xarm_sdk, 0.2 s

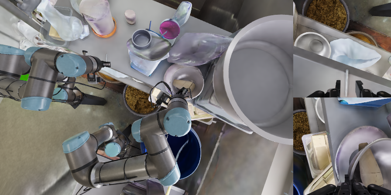R 572 -339 567, 42 7 -90, 89 16 43, 4. L 421 86 514, 27 26 -93, -68 74 0, 30. Camera 413 -270 1187, 6 6 -100, 70 -72 0
right.set_servo_cartesian([571.7, -339.4, 566.8, 154.7, 0.1, 99.9])
right.set_gripper_position(38)
left.set_servo_cartesian([421.5, 86.4, 514.3, 179.7, 22.0, -137.5])
left.set_gripper_position(293)

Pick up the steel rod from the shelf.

right.set_gripper_position(1)
left.set_servo_cartesian([422.3, 86.6, 512.0, 179.6, 22.1, -137.4])
